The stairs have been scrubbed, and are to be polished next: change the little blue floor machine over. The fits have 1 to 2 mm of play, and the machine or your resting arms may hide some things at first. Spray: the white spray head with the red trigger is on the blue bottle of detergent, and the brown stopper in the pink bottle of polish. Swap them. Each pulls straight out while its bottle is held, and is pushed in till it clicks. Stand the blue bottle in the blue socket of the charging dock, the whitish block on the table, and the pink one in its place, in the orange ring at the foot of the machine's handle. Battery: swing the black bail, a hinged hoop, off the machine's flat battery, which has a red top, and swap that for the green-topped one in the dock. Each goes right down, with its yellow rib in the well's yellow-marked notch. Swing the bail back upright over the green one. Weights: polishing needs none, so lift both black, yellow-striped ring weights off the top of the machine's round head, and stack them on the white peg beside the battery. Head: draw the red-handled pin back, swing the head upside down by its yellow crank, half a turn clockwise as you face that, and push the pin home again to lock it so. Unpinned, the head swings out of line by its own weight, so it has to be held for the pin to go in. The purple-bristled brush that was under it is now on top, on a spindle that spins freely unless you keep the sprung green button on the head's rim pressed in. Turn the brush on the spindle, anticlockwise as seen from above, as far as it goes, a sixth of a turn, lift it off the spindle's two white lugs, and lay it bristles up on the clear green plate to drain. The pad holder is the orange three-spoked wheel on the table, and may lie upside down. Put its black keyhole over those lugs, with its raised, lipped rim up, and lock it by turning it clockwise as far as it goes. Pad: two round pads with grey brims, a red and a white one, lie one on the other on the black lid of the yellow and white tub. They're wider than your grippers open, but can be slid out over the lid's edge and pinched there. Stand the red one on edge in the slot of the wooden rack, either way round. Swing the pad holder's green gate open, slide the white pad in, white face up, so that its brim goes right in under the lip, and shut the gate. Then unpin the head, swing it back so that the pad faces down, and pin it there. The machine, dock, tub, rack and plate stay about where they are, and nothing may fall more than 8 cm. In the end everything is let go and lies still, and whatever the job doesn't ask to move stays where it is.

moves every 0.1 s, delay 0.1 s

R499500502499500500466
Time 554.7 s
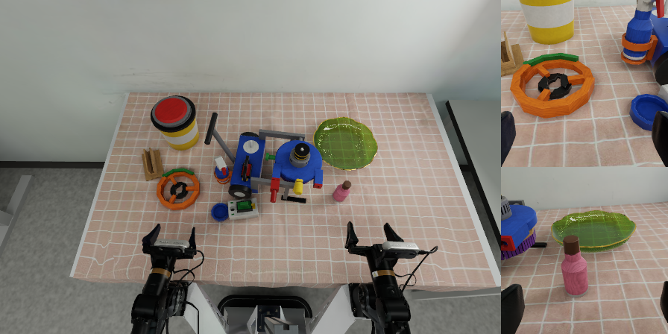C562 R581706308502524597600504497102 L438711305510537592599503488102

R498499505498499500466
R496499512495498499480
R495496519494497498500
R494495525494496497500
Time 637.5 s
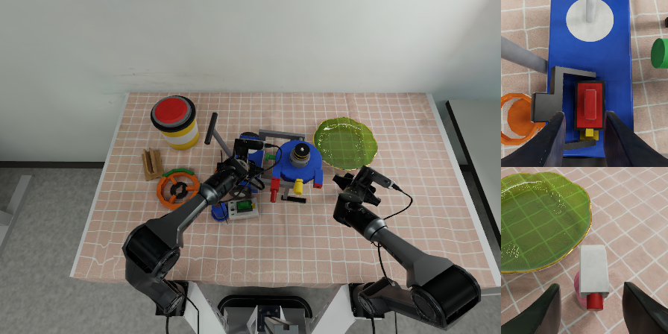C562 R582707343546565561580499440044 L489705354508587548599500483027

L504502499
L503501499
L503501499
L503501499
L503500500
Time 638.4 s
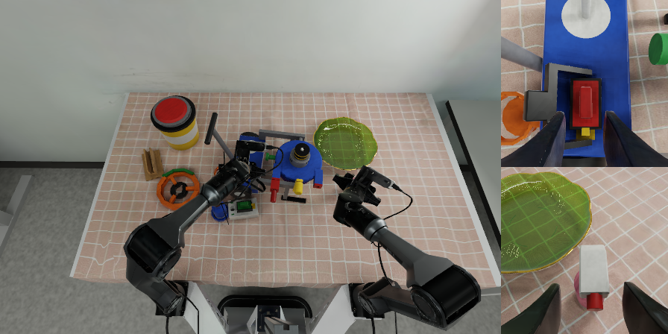C562 R582707343546565561580499440044 L490706354508587548599500483027

L501502502
L501505504
L502513510
L502520514
L501520515
L499517513
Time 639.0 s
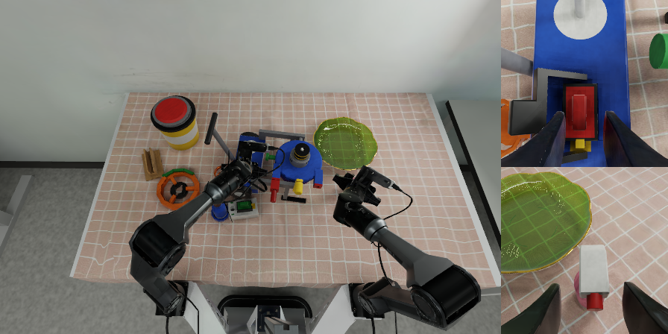C562 R582707343546565561580499440044 L492711356509587548598500482027

L497510509
L497504505
L496501503
L496500502
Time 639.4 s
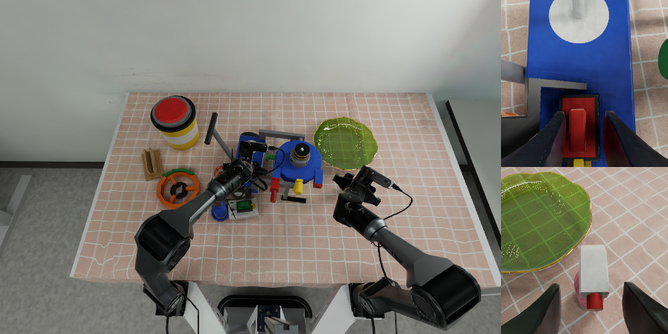C562 R582707343546565561580499440044 L492714358509587548598500482027

L496500502
L496501501
L497500501500500500473
L498500500500500500473
L499501500500500501488
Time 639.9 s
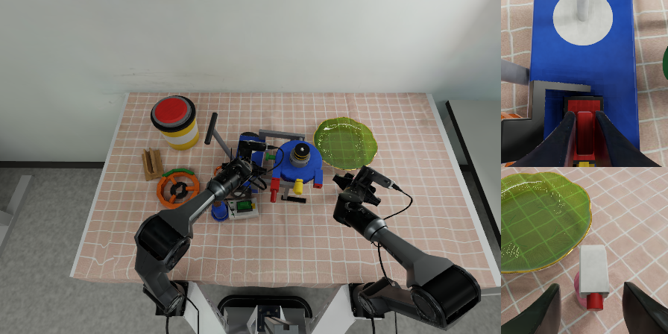C562 R582707343546565561580499440044 L491714359509587548599500483012

L501500499500500501490
L501500499500500500491
L501500499500500500491
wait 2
L500498499
L500496499
L500492500
L500487500
L500479500
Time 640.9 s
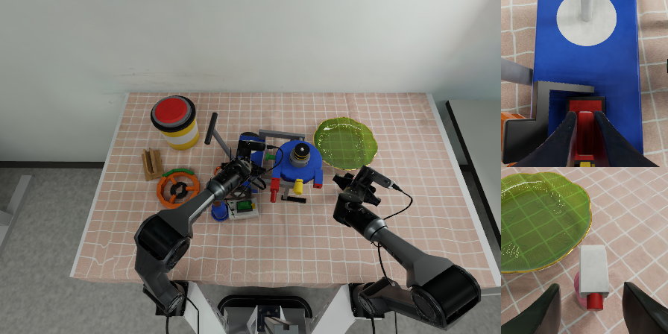C562 R582707343546565561580499440044 L491714359508587548599500483011

L500473500
L500465500
L499459499
L501453497502501498490
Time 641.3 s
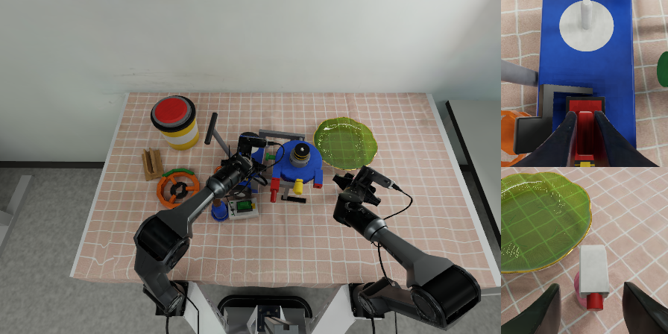C562 R582707343546565561580499440044 L491709359507588547599501484011

L502450495502501498491
L507444486504502497490
L512439477505503496490
L514440470505503494490
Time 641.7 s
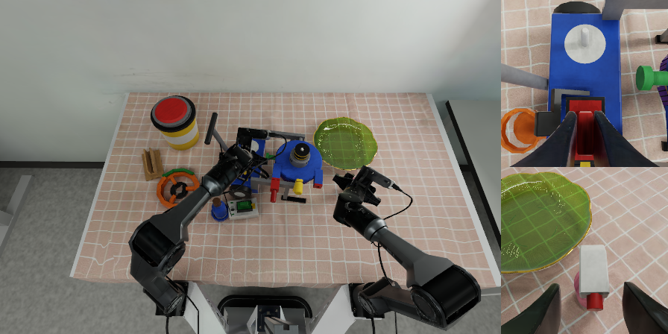C562 R582707343546565561580499440044 L492694357508587549599501483011

L513443467505502494490
L511460465503500495490
L509476464501498496490
L507498466500497497490
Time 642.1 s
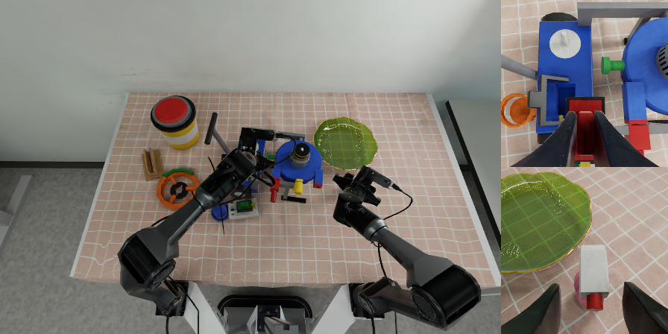C562 R582707343546565561580499440045 L497680346514584552598496480011

L506515468499496498490
L504519475499497499490
L504521478499497499490
L504522478
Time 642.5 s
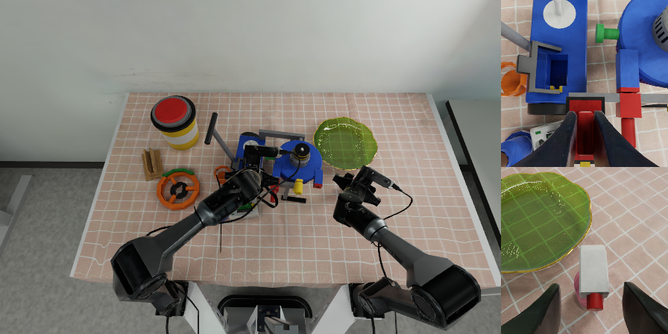C562 R582707343546565561580499440045 L498686336511586550599497484011

L503524476500497499490
L502526475
L500526475501498499490
L499526474501499499491
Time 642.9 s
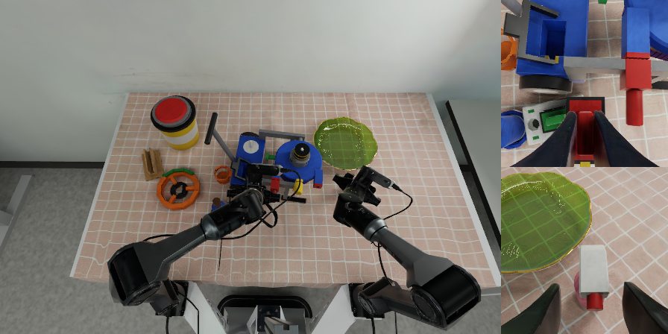C562 R582707343546565561580499440045 L498697327508587549599498487011

L500514484
L498514484
L496518480501500498490
L495524475
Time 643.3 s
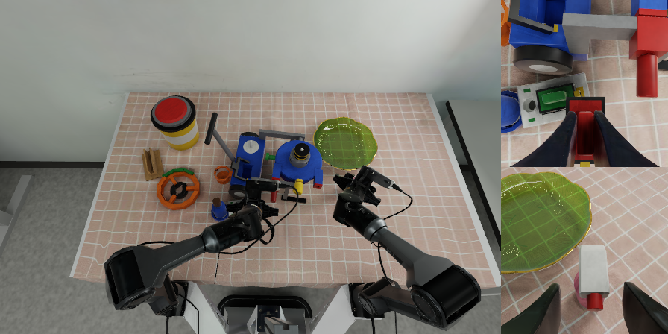C562 R582707343546565561580499440045 L497705320507587549599499488011

L493525475500500499490
L493521478
L493516482
L494512485500500498490
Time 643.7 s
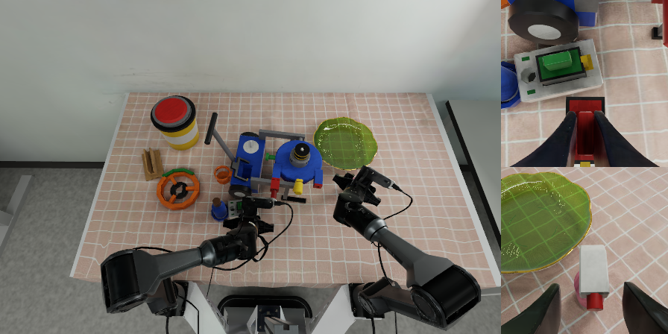C562 R582707343546565561580499440045 L494715312506587548599500488011

L496509488
L498504493
L498502494
L497502495
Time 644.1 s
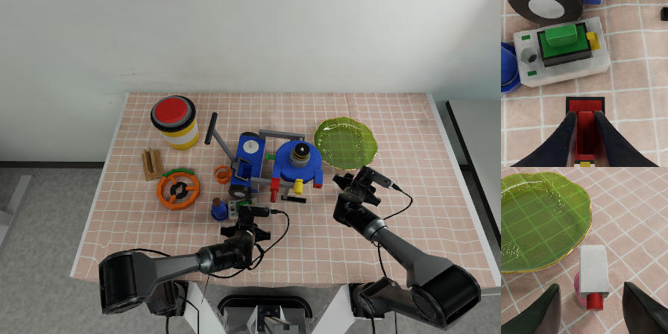C562 R582707343546565561580499440045 L492719308506588548599500488011

L497502495501501499490
L497502495
L498502495
L498502495
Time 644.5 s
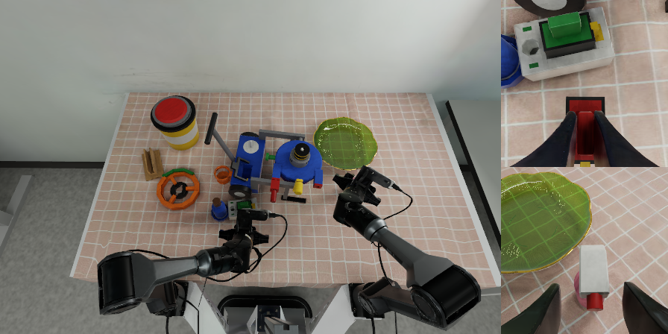C562 R582707343546565561580499440045 L491721306506588548599500487011

L498502496
L499500498
L500498499
L500496500
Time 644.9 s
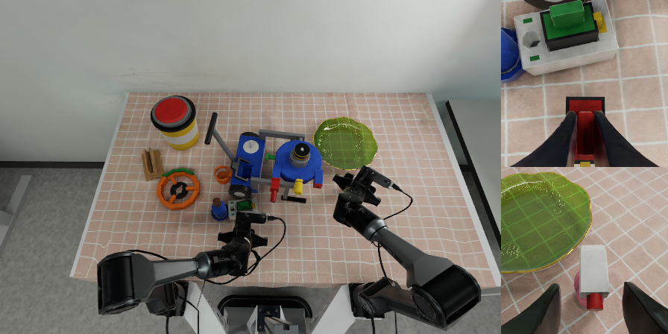C562 R582707343546565561580499440045 L490722305506587548599500487011

L500496500
L500496500
L500497500
L500498500
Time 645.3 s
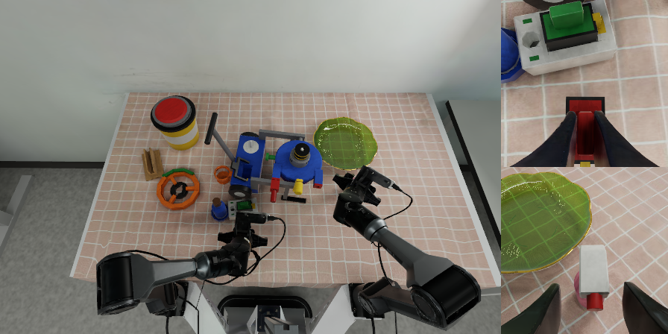C562 R582707343546565561580499440045 L490722305507587548599499487011

hold
hold
hold
R495495501500499500523 L500503500499500501490
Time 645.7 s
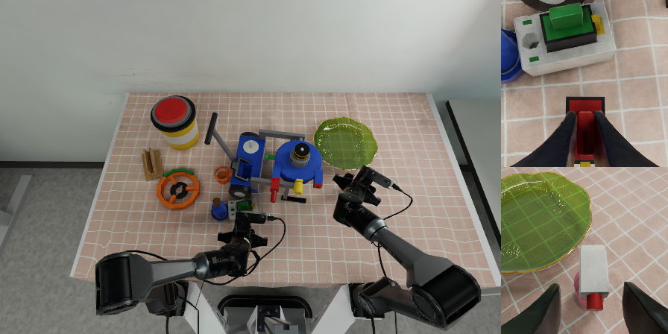C562 R582707343546565561580499440045 L490721305508587549599499487011

R490491503499497500523 L500507500
R480483504498494501511 L499512500
R473478503496492501500 L499517501
R473479502495492501500 L499517501
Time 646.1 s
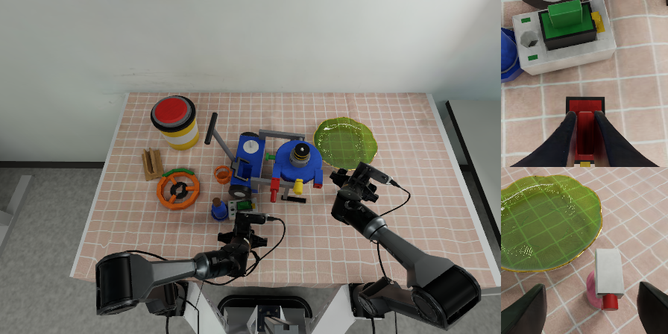C562 R577703344542566563583500444066 L490723304508587548599499486011

R471479499494491501500 L500514501
R469478497494489501500 L500511501
R467478496494488502500 L499510501
R465479496493487502500 L499508501
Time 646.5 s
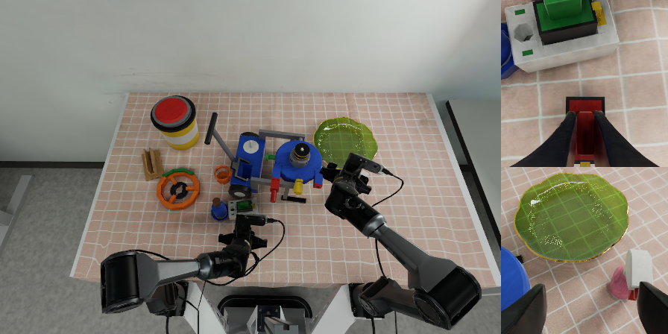C562 R565693345532570564590499456066 L490726304508587548599498486011

R463480497493486502500 L499506501
R468485497494487501500 L499505501
R467493504494487501500 L499504501
R464500511494488501500 L499504501
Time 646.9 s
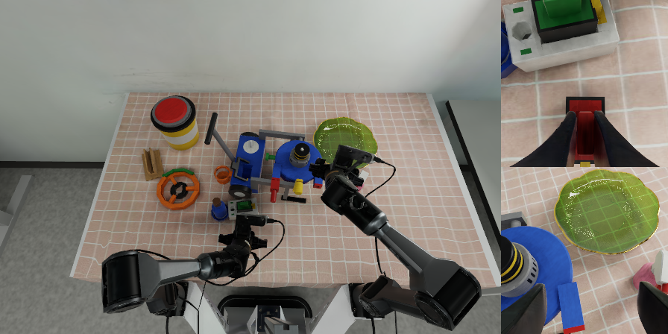C562 R555686345521573565595501468066 L490727304508587548599498486011

R468503512495490501500 L499503501
R468508517496490501500 L499502501500499501516
R466511523498490501500 L499501501500499501516
R464512527498490501500 L500500501500499500512
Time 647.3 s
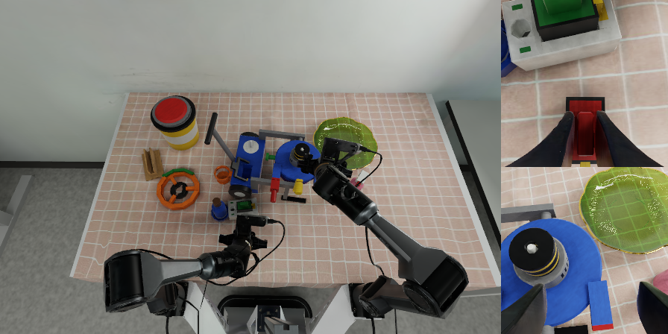C562 R546686349514576563597500478066 L490728304507587548599499486019

R467513525499491502500
R471512523499492502500
R481509515499495502500 L501495498
R490506509 L500491495
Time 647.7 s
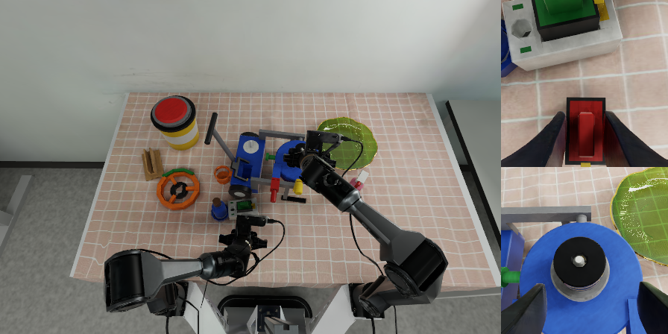C562 R536690357508577563599501486066 L490728304507587548599500486026

R496504504 L499482492
R498503504 L498474488500499500500
R498503503 L500474505502495500500
R498503503 L500479522503491500500
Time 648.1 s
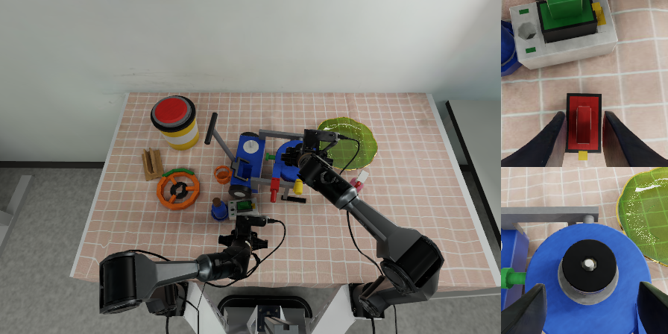C562 R535690358507578563599501487066 L490723303507587549599499488026

R498503503 L500487524503492500500
R499502502 L496493527503492501500
L495495527503493502500
L495495527503493502500
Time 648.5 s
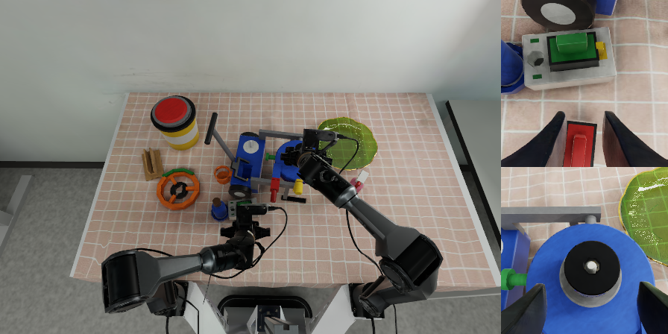C562 R535691358506578563599502488066 L491719311503585552600497498026

L496495523502495502500
L496496519502496502500
L497497512502497502500
L497498510501498502520
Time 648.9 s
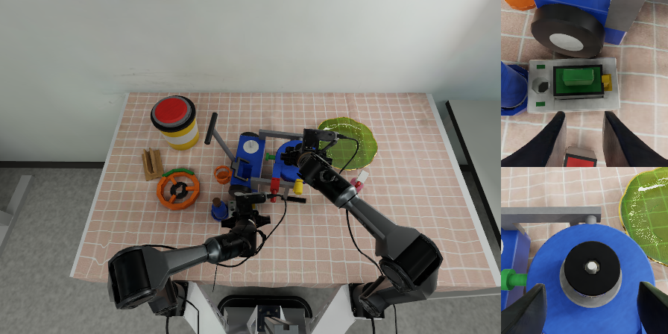C562 R535691359506578563599502488066 L491718318500584554600497505026

L496498509501498502520
L496498510501498502509
L496498509501498502500
L496497509
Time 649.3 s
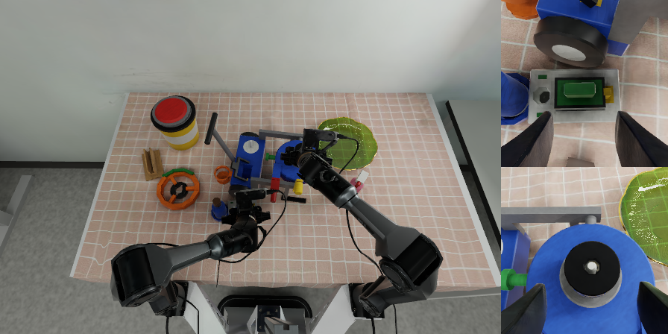C562 R535691359506578563599502488066 L491718322498584555600498508045

L496497509501498502500
L497498506
L498498503
L498498501
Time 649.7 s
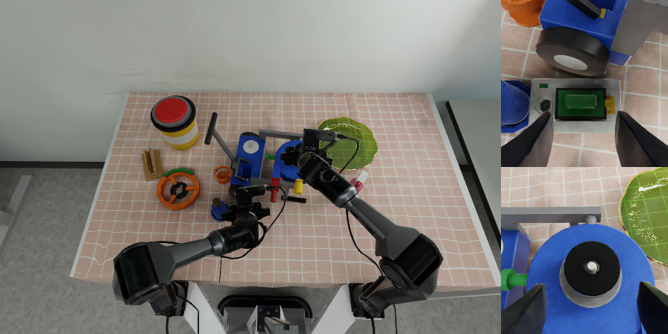C562 R535691359506578563599502488066 L490717324497583555600498509045

L497498501
L497498500
L497498500
L498499500
hold
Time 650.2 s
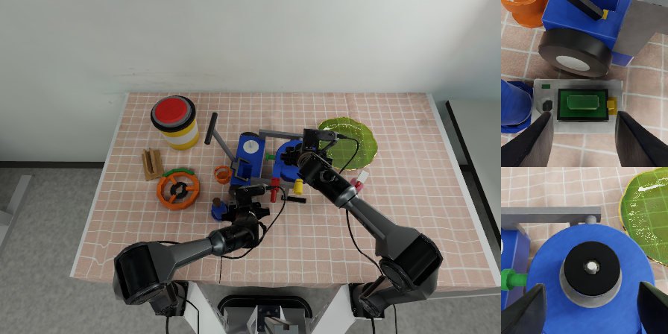C562 R535691359506578563599502488066 L490717324495583555600499510045

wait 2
R500503503 L500502502
R500506505 L500505505
R500514512 L499514510
R501521518 L499522515
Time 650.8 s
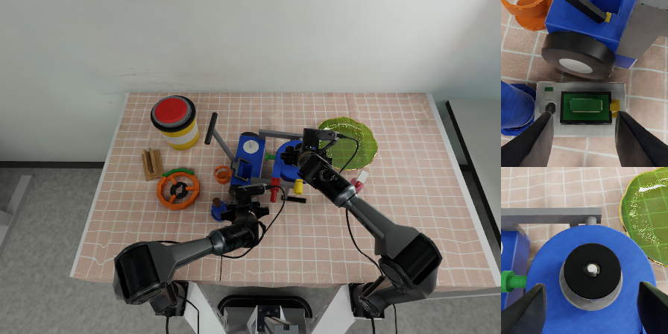C562 R535692360506578563599502488066 L489718325494583555599500510045

R502523518 L500523514
R502521515 L499521511
R502513509 L499514505
R502507504 L499509501
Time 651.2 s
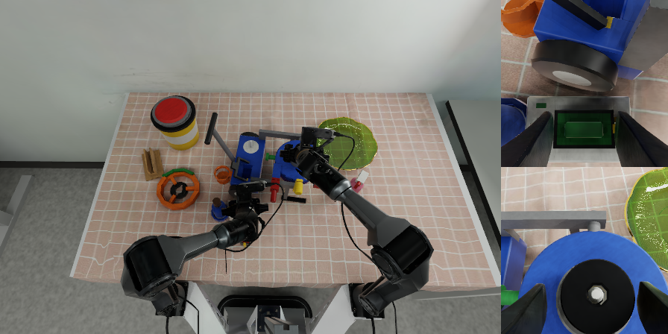C562 R535698365505578562599503489066 L489723330495583556600500509045

R502504501 L500506499
R502502500 L500506498
R502503500 L499506498
R502503499 L499504499
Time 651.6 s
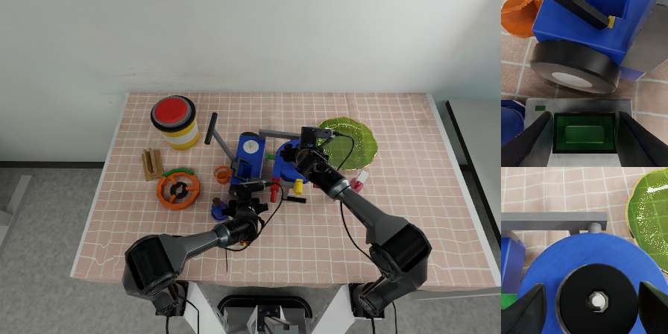C562 R535699366505578563599502489066 L489724330495583556600500509045

R501502499500501499460 L500502499500500500460
R501501499500500499460 L500501500500500500460
R500501499500500499460 L500501500500500500471
R499501499500500499460 L500501499500500500474
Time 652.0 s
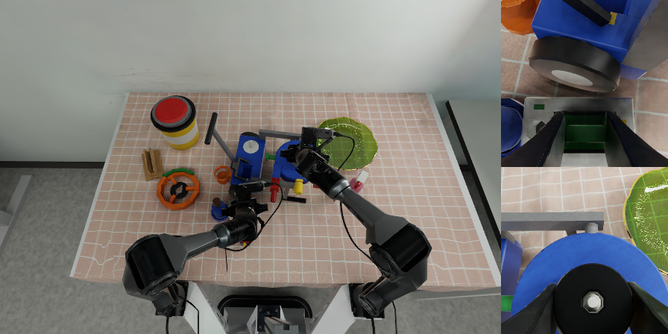C562 R535699366506578563599502488048 L489725330495583556600500509028

R499501499500500500460 L500501499500500500474
R500501499500500500460 L500500499500500501474
hold
hold
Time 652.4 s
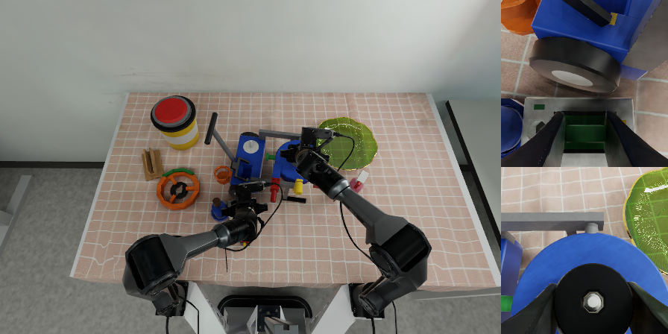C562 R535699366506577563599502488048 L489725330495583556600499509028

R500499499 L499499500
R500497499 L500497500
R500491500 L500491500
R500485500 L500486500
R500475500 L500478500
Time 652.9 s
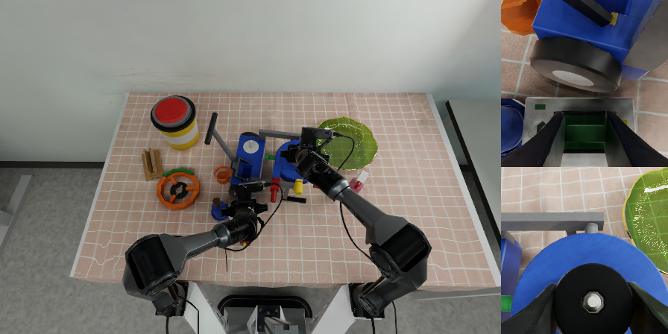C562 R535699366507578562599501488048 L489724330495583555600500509028

R500465500 L500471501501500499490
R500455500 L500462501
R500446500504499502490 L500457501
R488448507504495502490 L500455498498504500490
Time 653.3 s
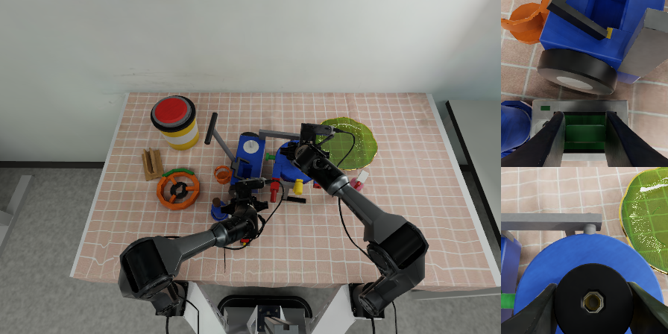C562 R535695366509580559599499487048 L488718330494583555600501509028

R477452514504492503490 L500456495496508501490
R466461520504488503490 L501461492494512501490
R460471521504485502490 L501465491494513501490
R460476520504485502490 L501468491494513501490
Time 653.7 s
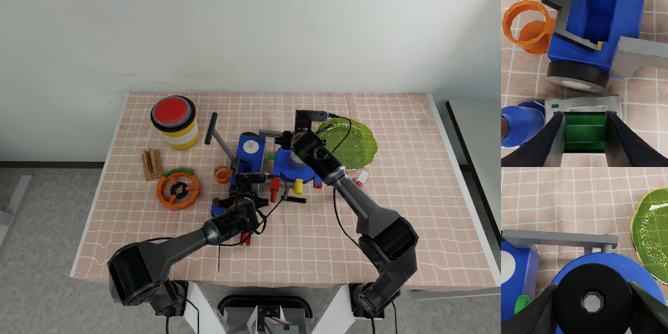C562 R529687370504581559600499494048 L489707328496586551600505500028

R459480519505484502490 L502468489495514500490
R459482518505484503490 L503467488495515499490
R463482516506485503490 L504469489495515498490
R464487515506486504490 L506472489496515498490
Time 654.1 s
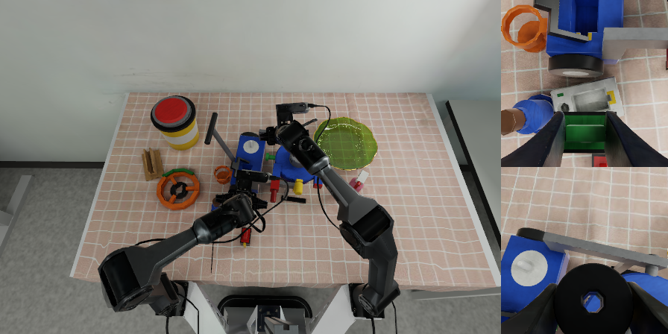C562 R516690376496582557599498511048 L488700324500590544598507484028

R464491514507486504490 L506474488496516497490
R465491514508486505490 L506476488497516497490
R463493515509486505490 L507481489497516497490
R462494515509486506490 L509485489497516497490
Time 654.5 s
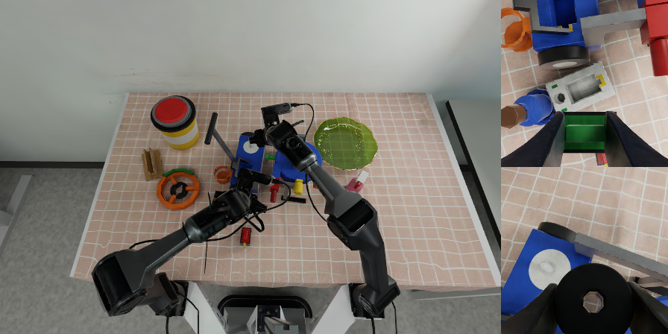C562 R507698380490583554597496524048 L489695321507593537594506467028

R463493515510487507490 L510488490497516497490
R464495514510488507490 L512495489497518497490
R466496514510488508490 L514501488496520497490
R474485511510492508490 L517507488496523496490
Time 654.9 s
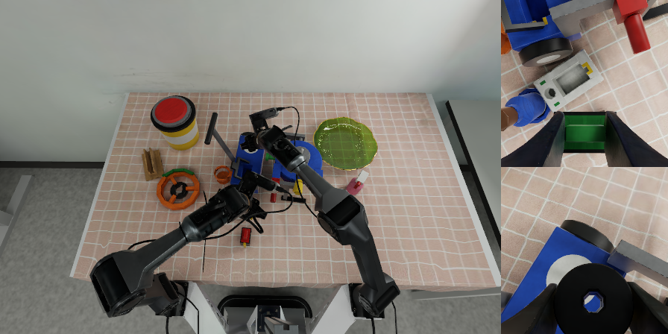C562 R498708383483583554593496536048 L491695317512595529587505450028

R482478508508495507490 L519511487495524495490
R489478505506497505490 L520514488496524495490
R492478504505498504490 L520515489496524494490
R493478503505498505490 L520515490497524493490
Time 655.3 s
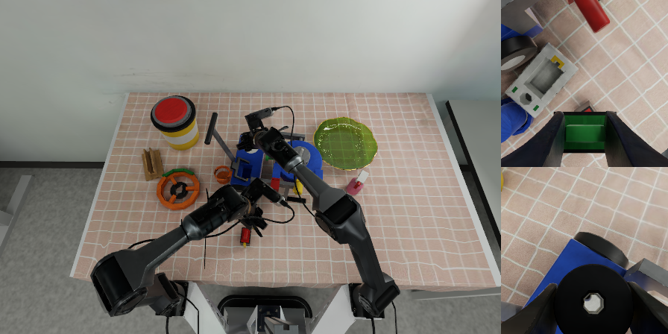C562 R494709385478580556592497540048 L495700312519597517571499429028

R493478502505498505490 L521514490497524492490
R494479502505498504490 L521513491499523491490
R495480503504499504490 L521512492500523490490
R497481503504499503490 L521511494501523489490
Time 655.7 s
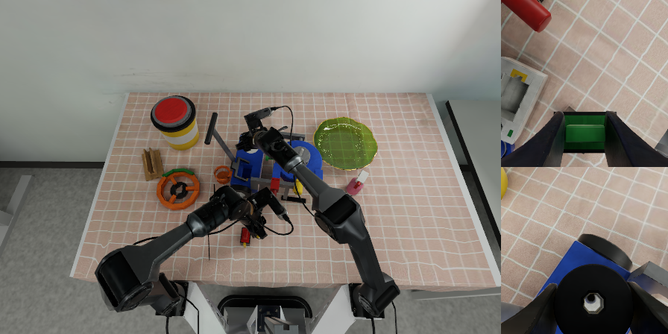C562 R493709385477580556591498541048 L500708308528596505549491413028

R498483502503500503490 L521511495502522488490
R499488501503500502490 L520510497504521487490
R500493501 L519510499505520486490
R500497501 L517509502507518486490
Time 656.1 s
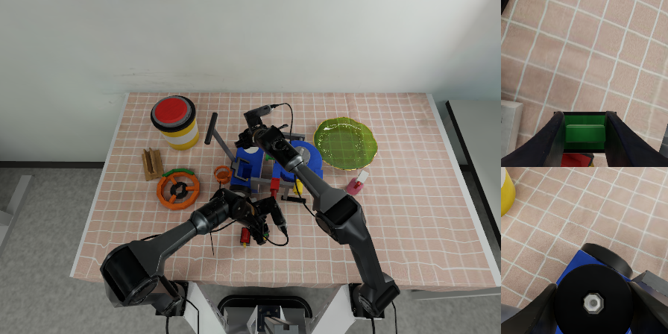C562 R492705386474577558591499542048 L505714306538593496524486404028

R501502500 L515508505508516487490
R502504499 L512503505507510490490
R502504500 L510501507507508491490
R501502500 L508501507506505492490
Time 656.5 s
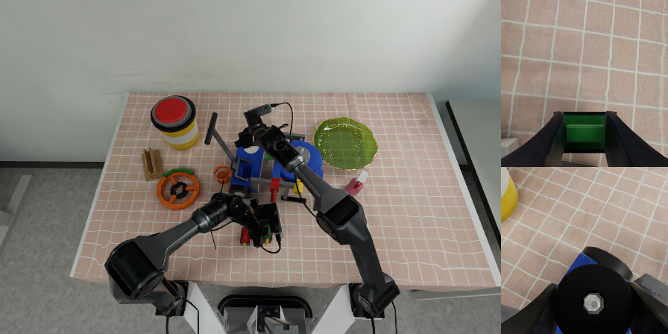C562 R492704386474577558591499542048 L508718305547588493505490401028

L507501508507506492490
L507501508506505493490
L506501508506504493490
L505501508506504494490
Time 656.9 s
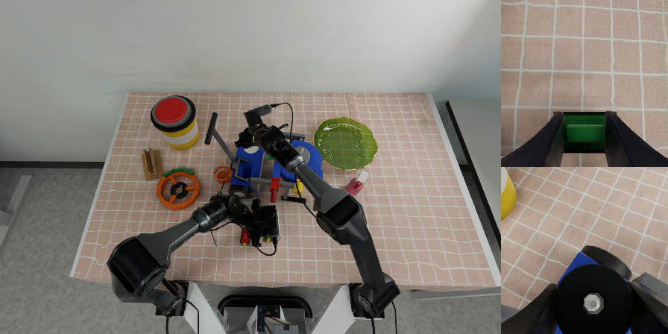C562 R492704386474577559591499542048 L509721307551586494496495400028

L504499507505502495490
L504497506504501496490
L504495505502499497490
L503494505501499497490
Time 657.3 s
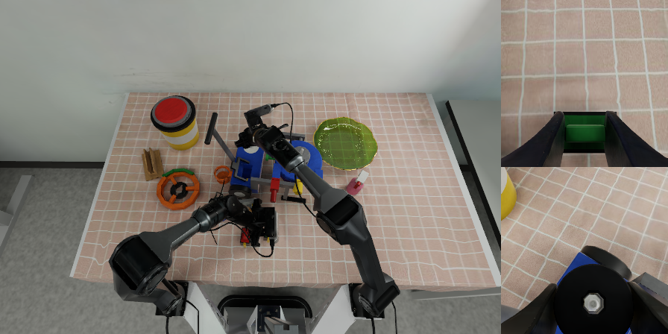C562 R492704386474577559591499542048 L510722307554584495492499400028

L503494504501498498490
L503494504501498498490
L503495504
L503495503
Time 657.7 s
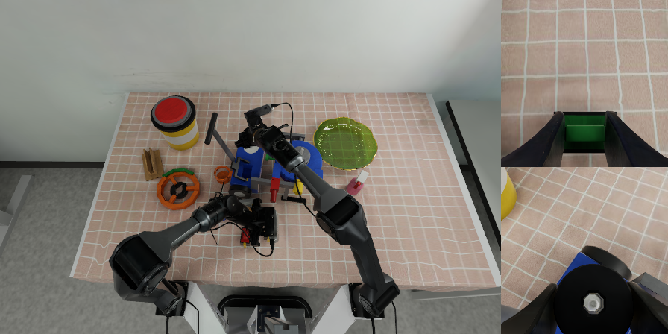C562 R492704386474577559591499542048 L510722308554584495493499400028

L502495502
L502496502
L502497501
L501497501
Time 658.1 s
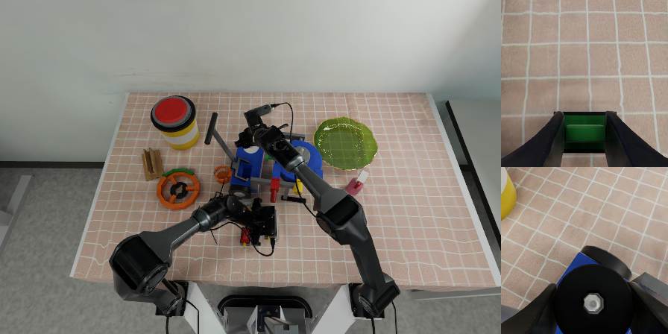C562 R492704386474577559591499542048 L510722308555584496493499400028

L500498501
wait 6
R501502500 L500504500
R501503501 L500508500
R502506502 L500514500500500499490
